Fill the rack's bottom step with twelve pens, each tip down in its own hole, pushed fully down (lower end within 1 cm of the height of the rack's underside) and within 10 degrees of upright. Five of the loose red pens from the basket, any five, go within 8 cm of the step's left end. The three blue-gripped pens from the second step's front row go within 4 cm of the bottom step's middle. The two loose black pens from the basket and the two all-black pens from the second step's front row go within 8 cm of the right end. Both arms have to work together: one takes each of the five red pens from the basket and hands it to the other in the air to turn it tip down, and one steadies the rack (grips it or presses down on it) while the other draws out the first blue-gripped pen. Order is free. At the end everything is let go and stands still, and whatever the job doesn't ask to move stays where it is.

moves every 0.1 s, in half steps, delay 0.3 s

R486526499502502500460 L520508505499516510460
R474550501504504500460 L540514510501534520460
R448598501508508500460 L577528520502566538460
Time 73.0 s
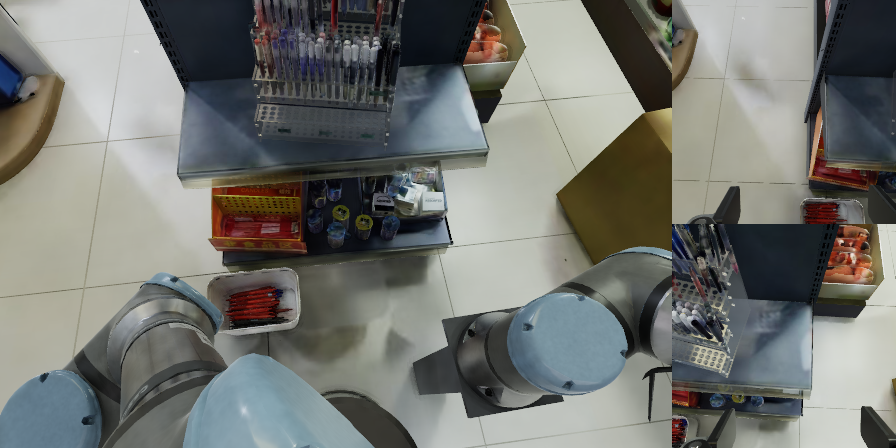C566 R570577357493588547599499516087 L390576333495588548599498514087

R428638500512512501490 L609540528501594552490
R410670499514514501460 L634550535502616566460
R400692499516516501465 L652556540502630574460
R394704500518518501475 L662560541502640578460
R392710500518518501475 L668560543504644582460
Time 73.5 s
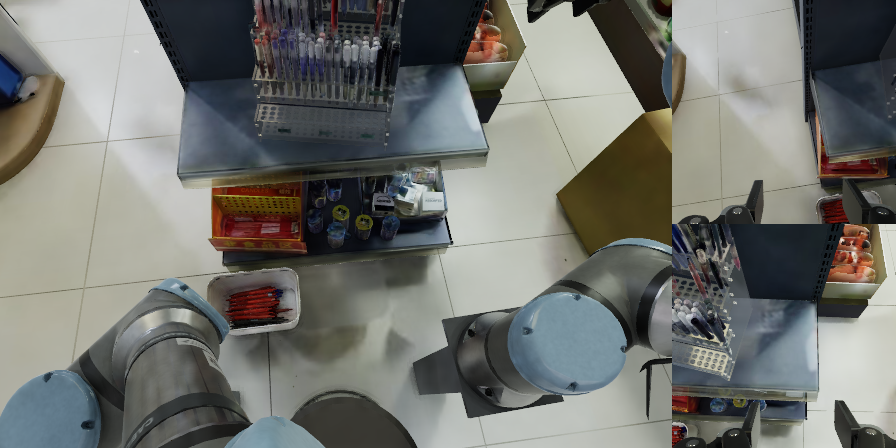C566 R563590357495587550599499512047 L400580336495587549598514485047

R390712498518518503488 L670562545504646584466
R390712498518518503500 L672564549504646584481
R390712498518518503500 L671564555503644586492
R392710498518516501500 L671564561505644588494
R402692497516516501500 L671564569505642590500
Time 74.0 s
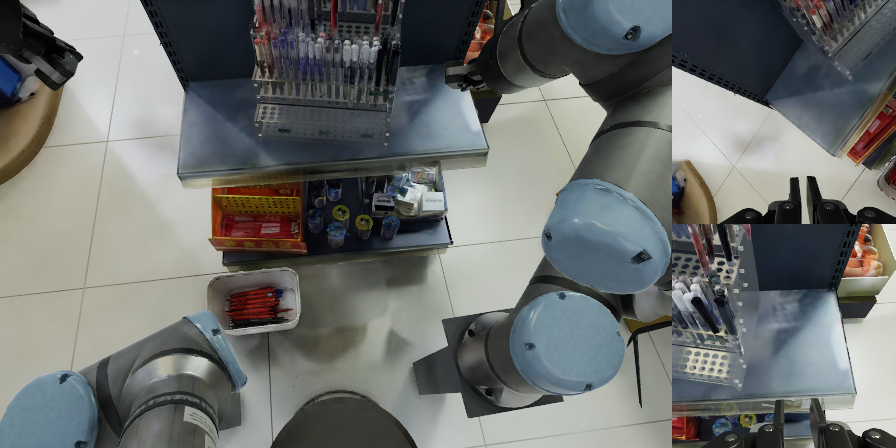C566 R549617357499583556600498504022 L421588342497585553557545431008

R412676495516514501500 L670564577507642591500
R428650500514512501500 L668564583509640593500
R440630507512510501500 L667566589509640593499
R455612526508508500500 L665564591511638593499
R468598542506506500500 L661560591511636591499
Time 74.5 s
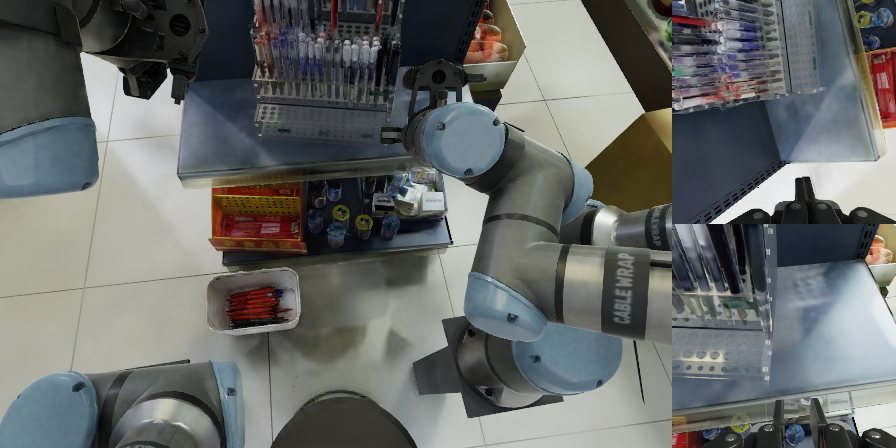C566 R533648358504578563600499495022 L446598352499582557473554421001

R481578551504504500500 L650556586512624583499
R493562554 L636552579510614577499
R498540542 L616550584509594565499
R499524528 L599550589507580554499
R499512516 L577552602506558538499
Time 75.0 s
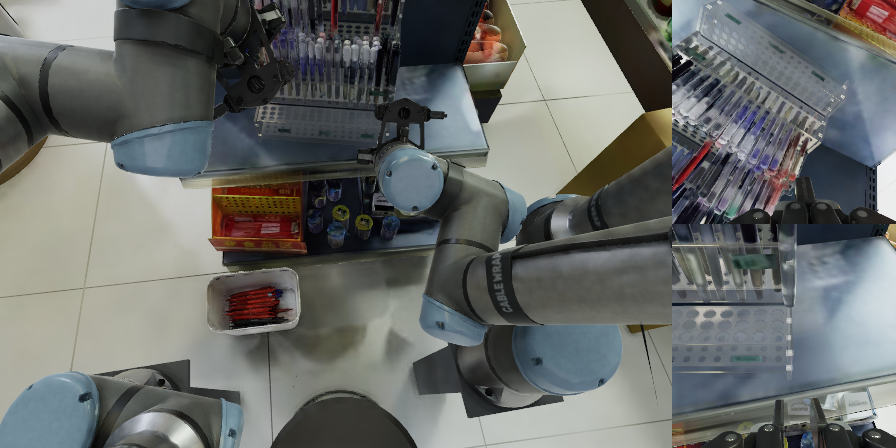C566 R526664361506575566600500491022 L470607365503580560410528467001

R500506508 L556552613505540526499
R500502504 L540552618503524516499
L528552622502512508499
L518544605500506504499
L511536591
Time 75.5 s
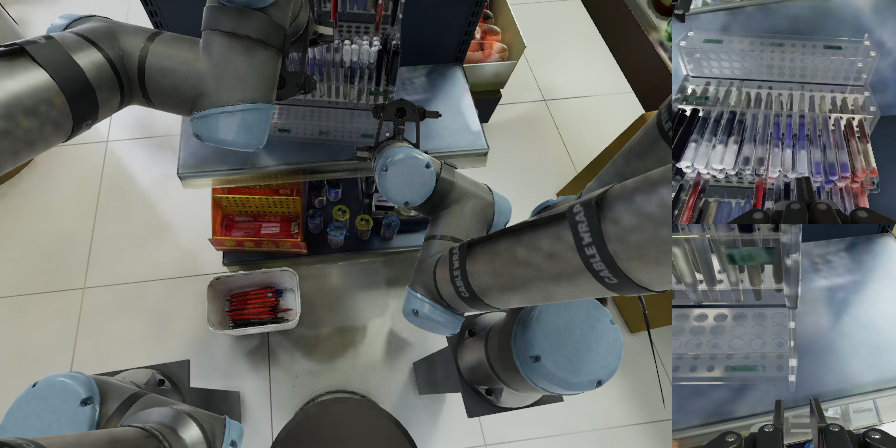C566 R526668366507574566600500491022 L484615379505579561400503505001

L507524562
L504514540
L503508522
L501504512
L500500506
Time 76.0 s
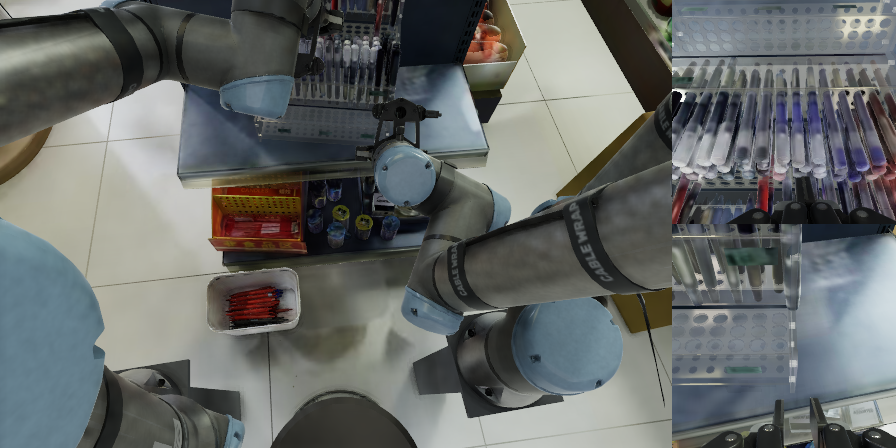C566 R526668366506574566600500491022 L487621394506579561400500509001

hold
hold
L498498496
L500498496
L500498496
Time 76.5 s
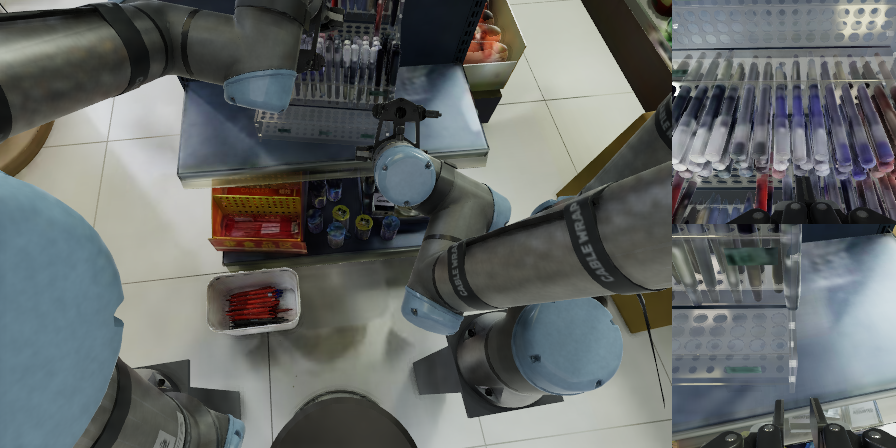C566 R526668366507574566600500491022 L487622396506579561400500509001

L500498496
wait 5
R499506510
R501510518
R501516528
R500518534
R500518534
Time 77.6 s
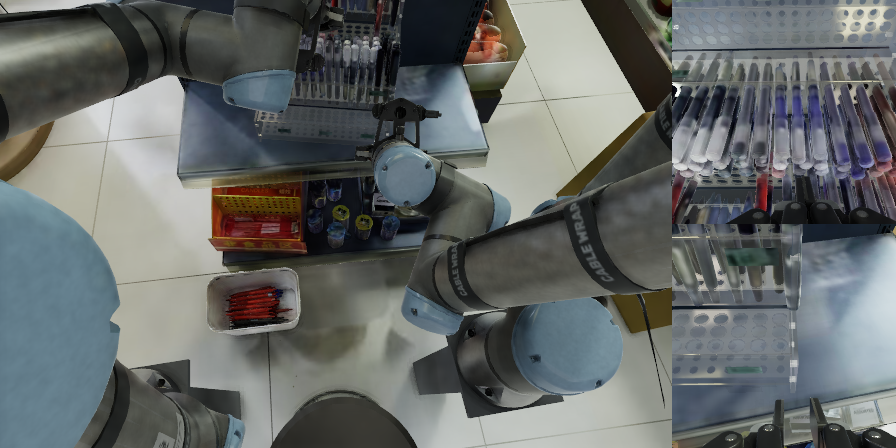C566 R526669366506574567600500491022 L487622396506579561400500509001

R500518534
R501514526
R501510518
R499506510
R500504506
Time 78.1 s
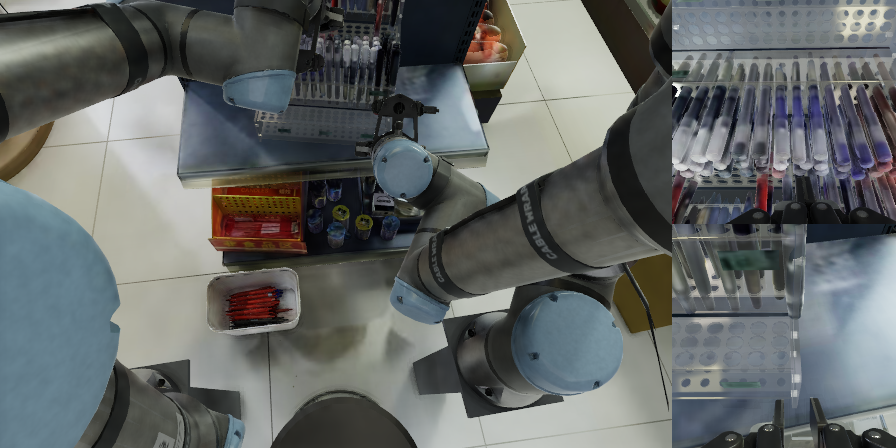C566 R526671371506574566600500491022 L487622396506579561400500509001

hold
hold
hold
hold
hold
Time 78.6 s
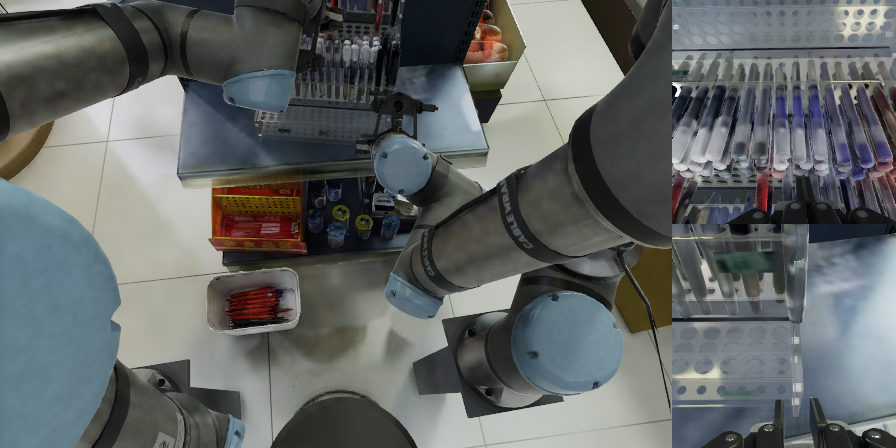C566 R526672372506574566600500491022 L487622396506579561400500509001

R500500500500500500478
R500500502500500500478
R500500502500500500478
hold
R500500500500500500493
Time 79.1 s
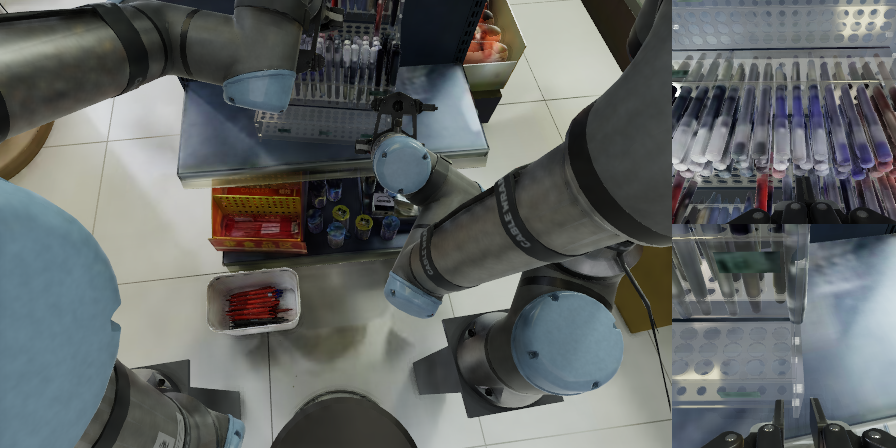C566 R526672372506574566600500491022 L487622396506579561400500509001

R500500500500500500495
R500500500500500500495
R500500500500500500495 L500508502
L498516504
L498522504
L498528504500498500499
L498528502
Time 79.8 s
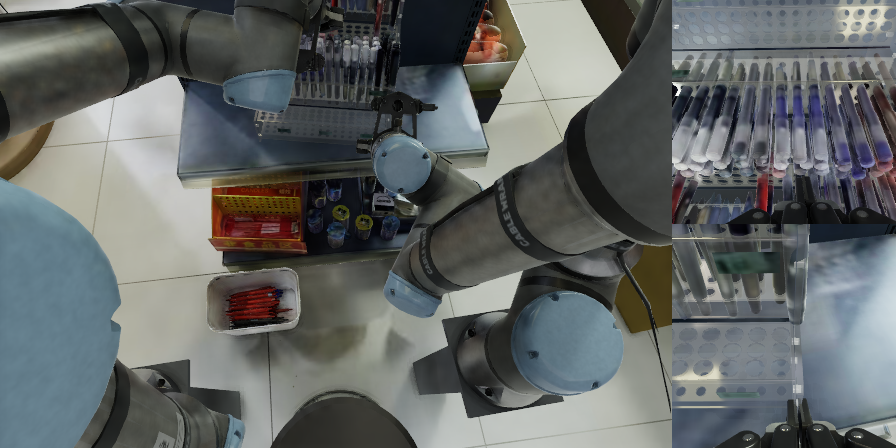C566 R526672373506574566600500491005 L487622396506579561400500509001

L498526500
L498520494
L499514488
L499510482
L499506478
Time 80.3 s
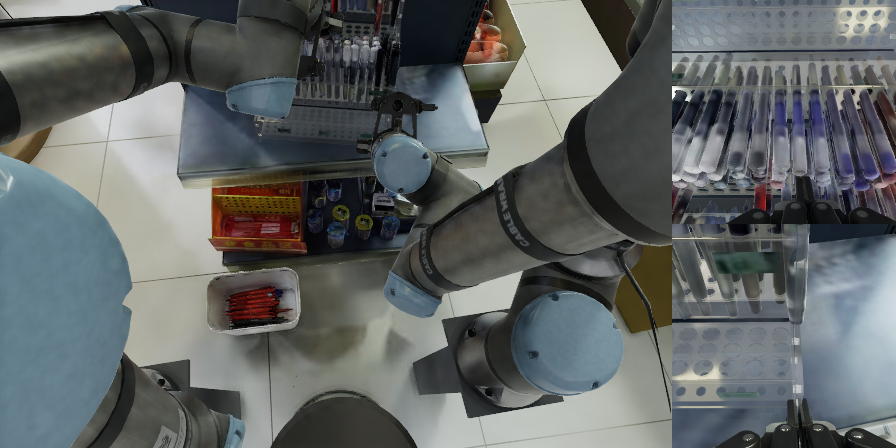C566 R526672373506574566600500491005 L487625397505579561400500509001

L499500478
L499496478
L499496484
L499496488
L498496492
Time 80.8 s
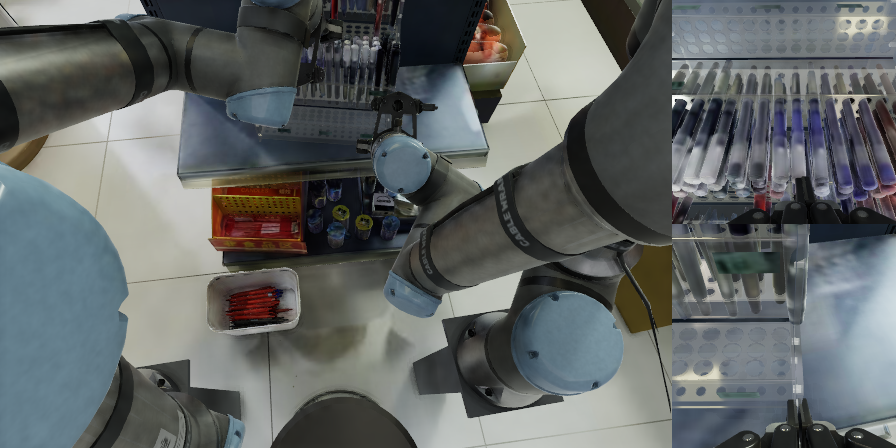C566 R526672373506574566600500491005 L487626395505579561400500509001

L500498494
hold
hold
hold
hold
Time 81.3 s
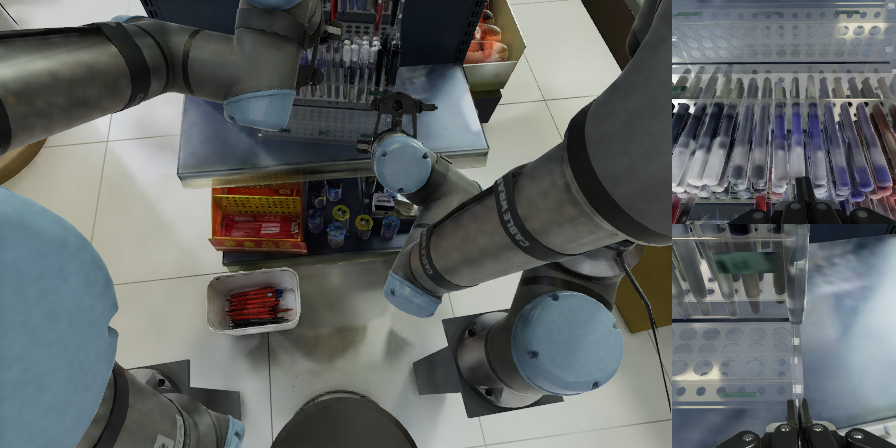C566 R526672373506574566600500491005 L487625393505579561400500509001

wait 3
L499508490500500500514
L497518480500500500512
L498526470500500500512
L496532464502500500512
L497530472
L499526482
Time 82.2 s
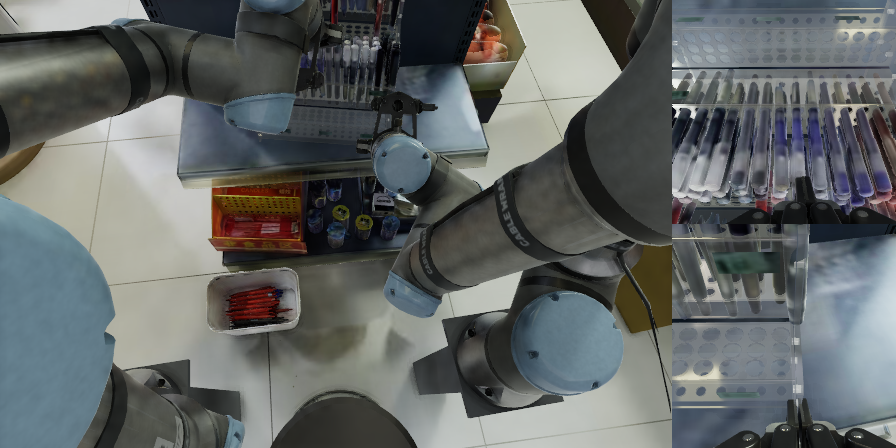C566 R526672373506574566600500491005 L487626391505579561400500509007

L500518498
L501512510
L501510518
L501508522
L501502520
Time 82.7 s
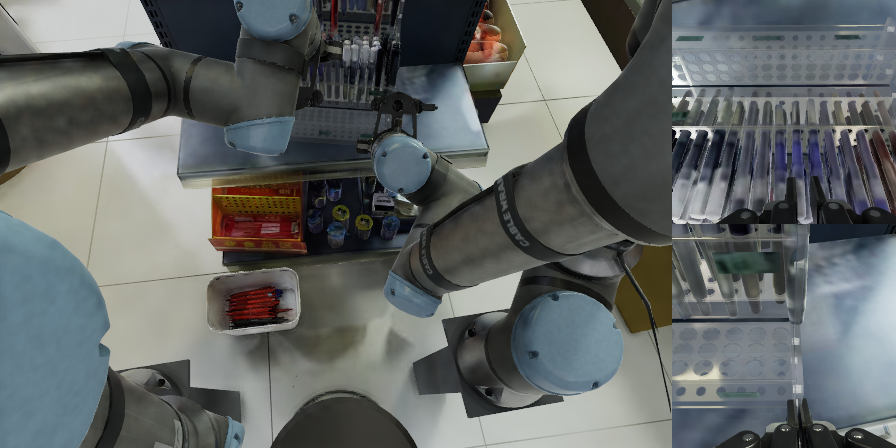C566 R526672373506574566600500491005 L486630388505579562400500509013

L499502516
L499500510
L500500506
L500500506
L500500504
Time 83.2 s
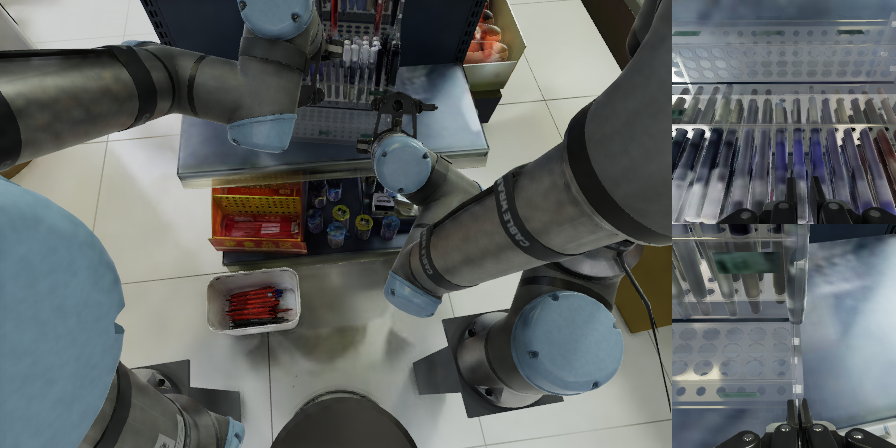C566 R526672373506574566600500491005 L487631390505579562400500509013

hold
hold
hold
hold
L500500500500500500487
L500500502500500500487
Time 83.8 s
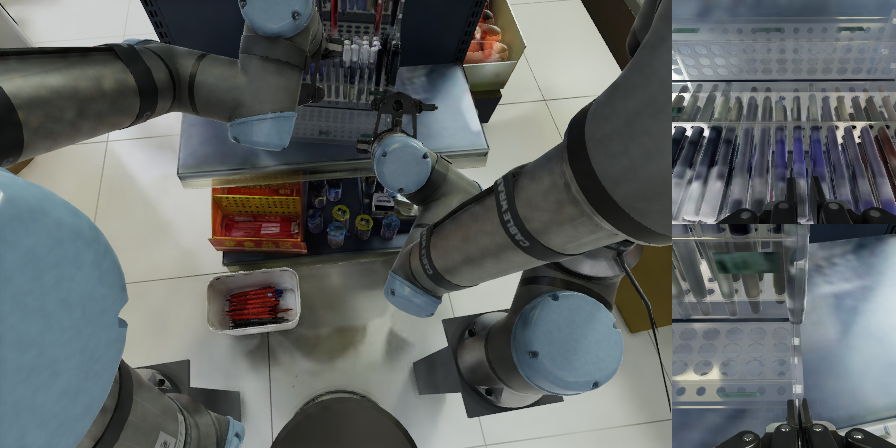C566 R526672373506574566600500491005 L487631391505579562400500509013

L500500502500500500487
hold
L500500500500500500492
L500500500500500500492
L500474500500500500492
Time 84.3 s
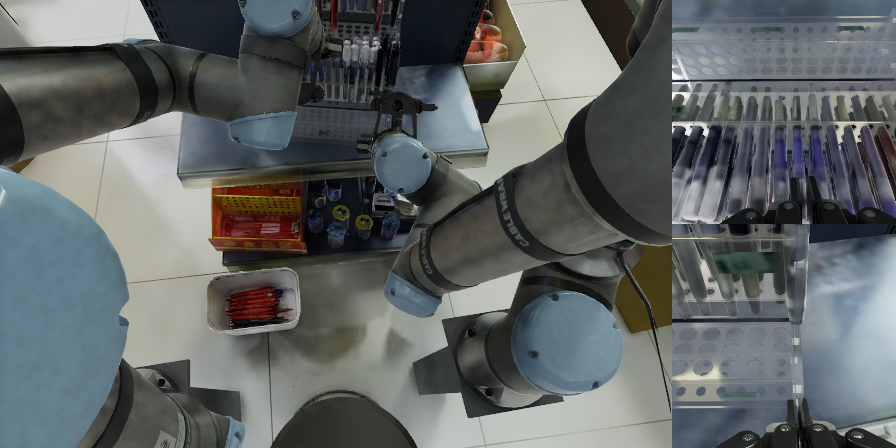C566 R526672373506574566600500491005 L487631391505579562400500509008

L500450500
L500416500
L500388500
L500384498
L500386498
L499402490
L497416480
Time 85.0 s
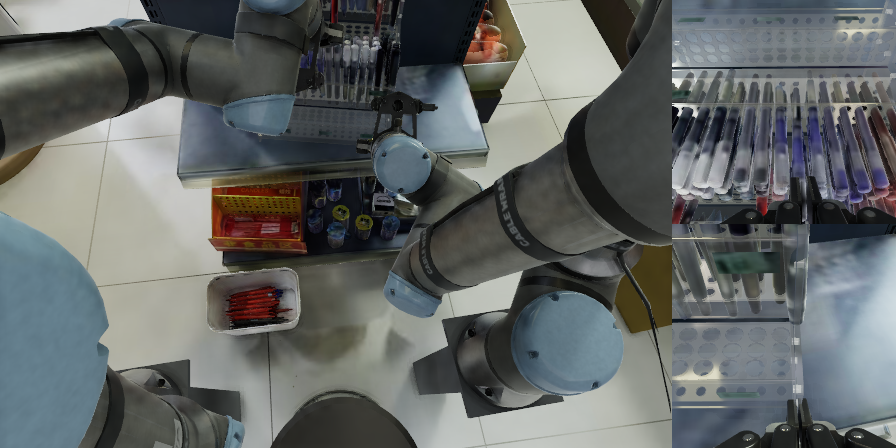C566 R526672373506574566600500491005 L487623391505579561400500509008

L496440466
L496460454
L496490456498500500492
L498516458494500500492
L499546478490500501492
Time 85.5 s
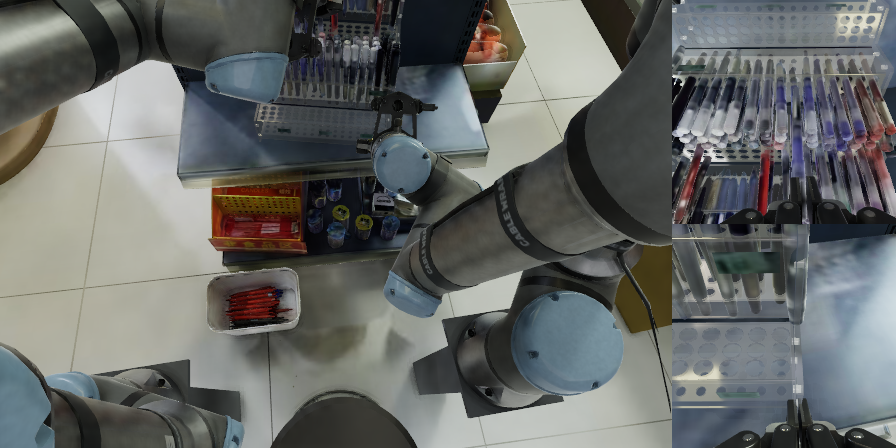C566 R526672373506574566600500491005 L486608389505579562400500509008

L502568494488500501492
L504588506488500501492
L503608512490500501492
L501598512494500500492
L499588510
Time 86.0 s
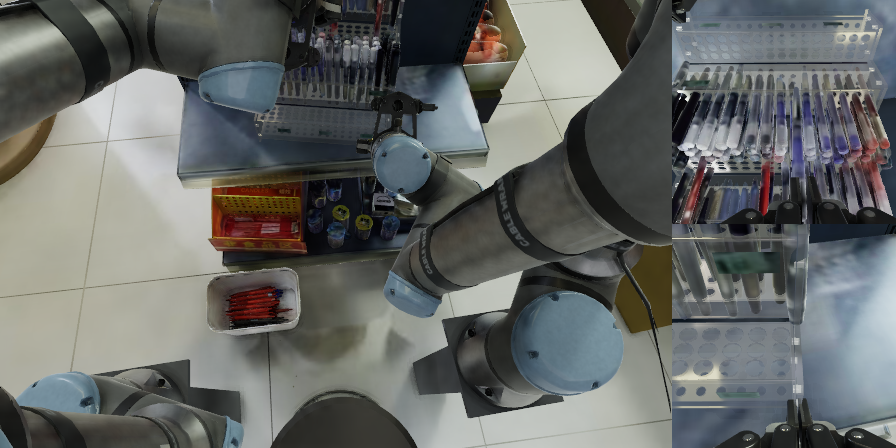C566 R526672373506574566600500491005 L486612385505581559400500509008

L500562506
L500540502
L500522500
L500512500
L500506498
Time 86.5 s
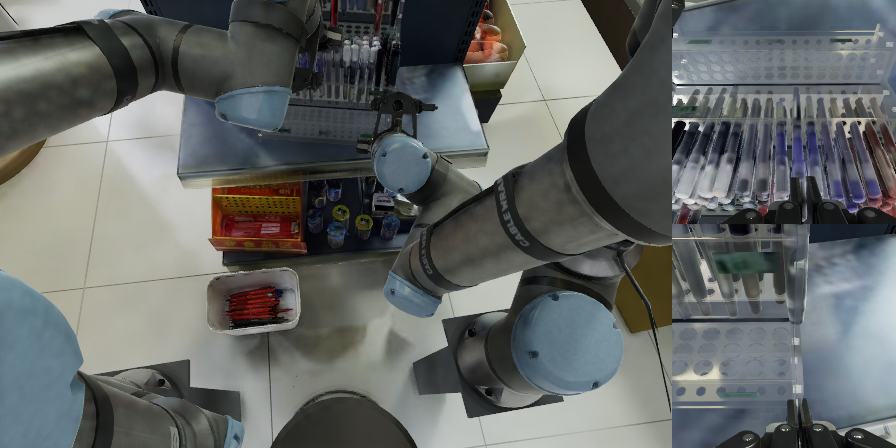C566 R526672373506574566600500491005 L486625387505582556400500509008

hold
hold
L500496500
L500496500
L500496500
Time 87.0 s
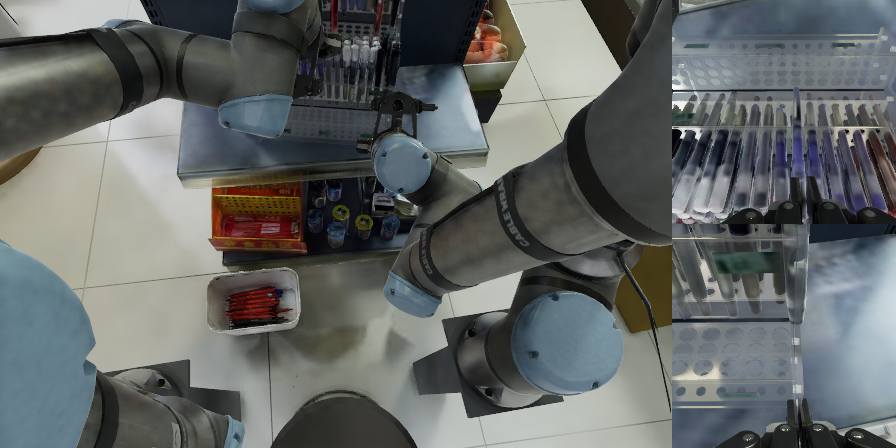C566 R526672373506574566600500491005 L486628387505583556400500509008

L500494500
L500494500
L500494502
hold
hold
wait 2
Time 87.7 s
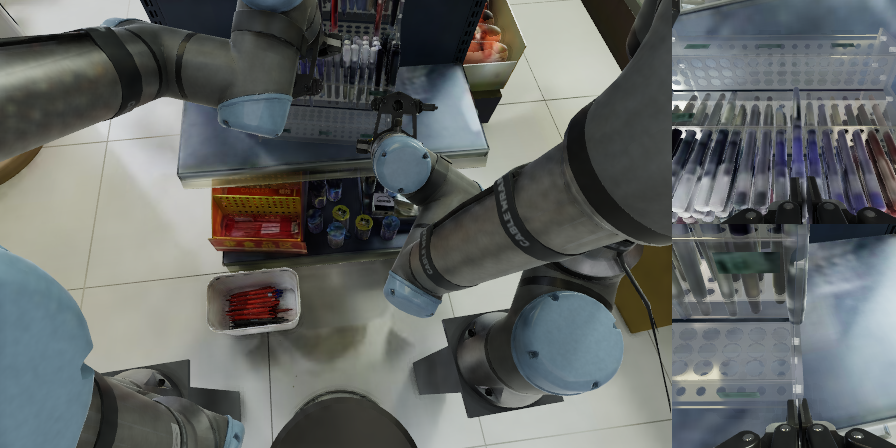C566 R526672373506574566600500491005 L486627387505583556400500509008

hold
L500516500
L500530500
L500548500
L500564498
L500574498
L500578498
L500576498
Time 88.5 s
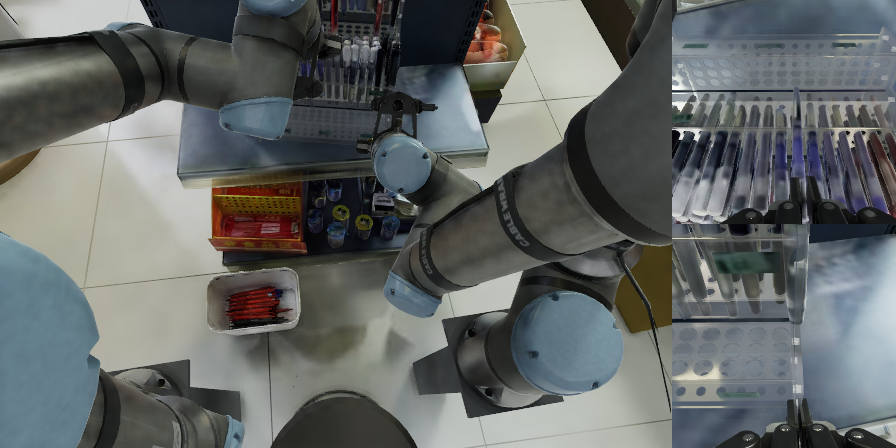C566 R526672373506574566600500491005 L486630387505582557400500509008

L500572498
L500564498
L500556498
L500540498
L500528498
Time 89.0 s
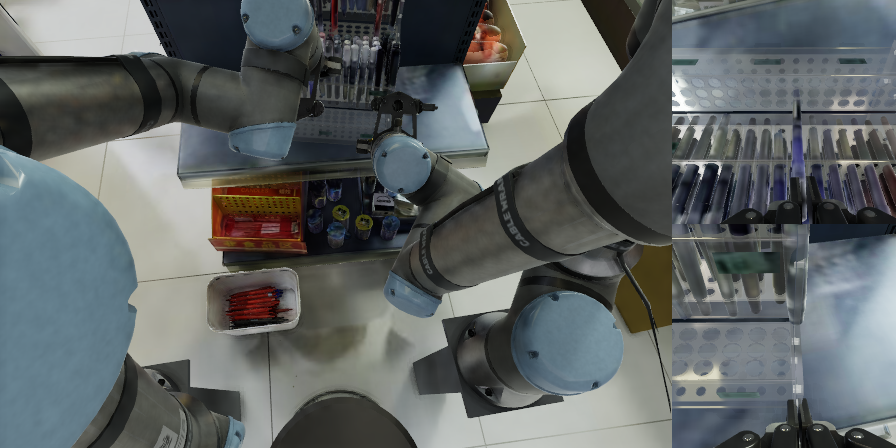C566 R526672373506574566600500491005 L486641387505582557400500509008

L500518498
L500512498
L500508498
L500506498
L500504498
